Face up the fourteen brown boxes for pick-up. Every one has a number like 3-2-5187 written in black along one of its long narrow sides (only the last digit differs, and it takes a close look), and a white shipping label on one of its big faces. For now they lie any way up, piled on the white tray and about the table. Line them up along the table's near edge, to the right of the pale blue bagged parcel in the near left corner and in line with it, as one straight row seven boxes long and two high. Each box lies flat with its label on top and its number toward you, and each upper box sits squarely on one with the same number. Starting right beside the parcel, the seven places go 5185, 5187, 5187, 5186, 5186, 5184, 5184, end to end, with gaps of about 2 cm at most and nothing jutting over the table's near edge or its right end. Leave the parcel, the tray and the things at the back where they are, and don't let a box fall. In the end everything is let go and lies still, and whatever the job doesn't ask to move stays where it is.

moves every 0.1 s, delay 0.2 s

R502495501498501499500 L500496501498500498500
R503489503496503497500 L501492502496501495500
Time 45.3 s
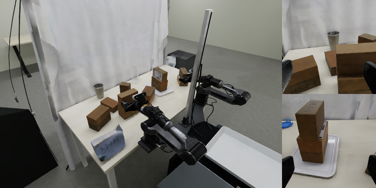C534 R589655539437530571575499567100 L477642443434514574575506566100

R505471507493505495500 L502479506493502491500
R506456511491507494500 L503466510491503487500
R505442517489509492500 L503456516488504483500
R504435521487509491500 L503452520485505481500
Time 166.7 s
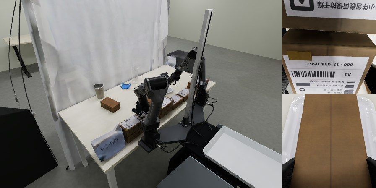C534 R548689563460572556583502556078 L513683452520596518426503567098

R458453446498466505490 L492470495
R452461436499460504490 L492470495501499501500
R451474431500457502490 L489471499503499503500
R452482428502455501490 L486472503505500505500
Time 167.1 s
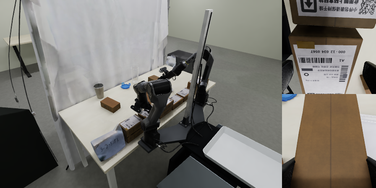C534 R539673552444571543567508574078 L511675451519596518426502567098

R454487427502455500490 L480472506506502508500
R454491427502454499490 L476472507506504510500
R455495427501455498490 L461475516506511516500
R456497427501457497490 L446478525506517521500
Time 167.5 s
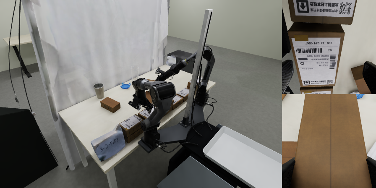C534 R525667528430570512525508597078 L506667452514596523426495567098

R456498428502458498490 L434484535504525526500
R455499430503459498490 L428488541503529529500
R453503432503462499490 L426493545501532531500
R451506435504463500490 L426495546499533531500
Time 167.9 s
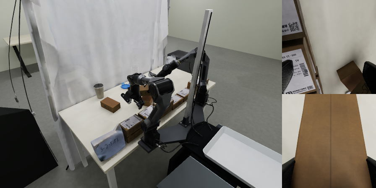C534 R510667506433572480478506597078 L490662460499596526443478579098

R452517438503467502490 L428498548497534531500
R453525441500471504490 L429500550495534531500
R466534459500481505490 L433504551493535530500
R477538474499489504490 L435507552492536529500
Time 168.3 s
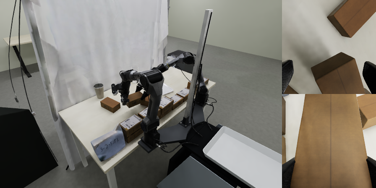C534 R494672486446573458442504581078 L467664474480594528484469594098

R488528488499495503490 L440516552489537528500
R492517496499498503490 L444523552487537526500
R494503498 L456527542489530520500
R496496498 L466529533491524515500
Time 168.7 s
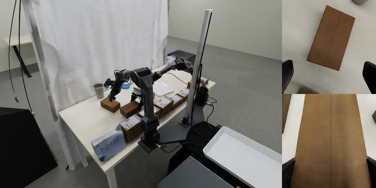C534 R488686478451572451432503573078 L446671489465589529531482593098

R497493500 L480520521496513508500
R498492501 L488512513500505504500
R499493500 L493501508502501502500
R499493499 L494494507503501502500
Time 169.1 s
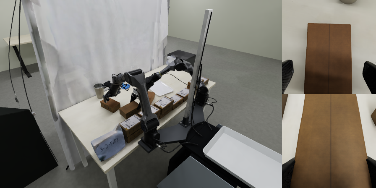C534 R487687478449572452432501573078 L438684497462588527554498584098

R499493499 L494491506503500502500
R499493499 L494491506503500503500
R499493498 L494491505503500502500
R499493498 L495492505503500502500
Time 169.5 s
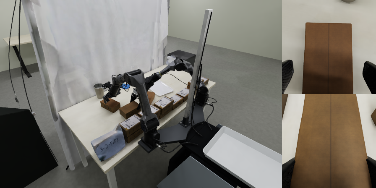C534 R487687478449572452432501573078 L437685498462588527555498584098

R499494499 L496493504
R499494499 L497495502
R499495500 L498496501
R499496500 L498497500
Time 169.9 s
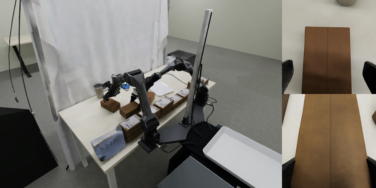C534 R487687478450571451431502573078 L436684499461587529555497583098

R499497500 L499498500
L500498500
hold
hold
